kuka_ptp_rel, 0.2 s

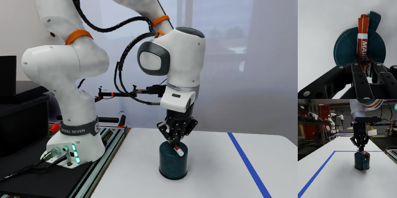R joints -34 -11 31 -163 27 146 35, 329 -10 115, -9 17 -98, 89 46 0, 15. Camera 323 -492 418, -15 94 -30, 99 15 -3

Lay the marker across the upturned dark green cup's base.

PTP_REL {A1 0.01, A2 -0.06, A3 -0.01, A4 -0.01, A5 0.02, A6 -0.06, A7 0.00}
GRIP(0.0)
